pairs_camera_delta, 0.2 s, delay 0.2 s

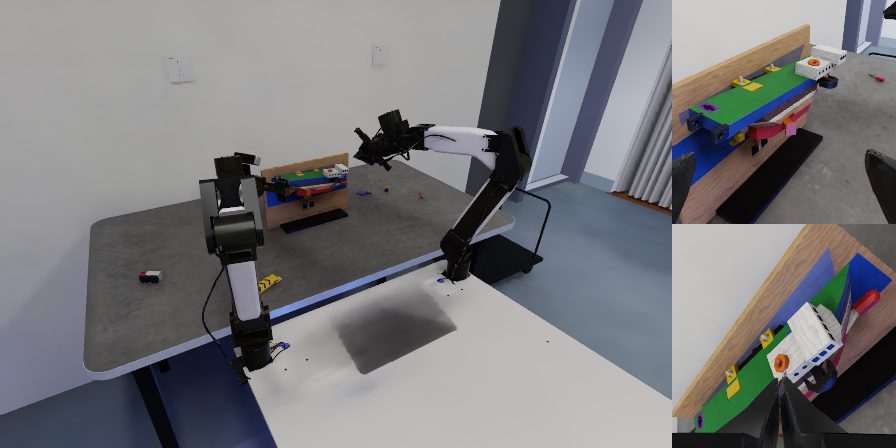R 64 -214 1176, -61 7 79, 63 65 43, 0. L -173 -115 1040, 41 -24 88, 90 21 -37, 88. Camera 666, 0 -87 -49

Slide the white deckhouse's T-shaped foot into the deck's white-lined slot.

R: position x=-26 y=+17 z=+38 rotation rx=-1.0 ry=-0.9 rz=+19.8 | L: position x=+0 y=+0 z=+0 grip=+1
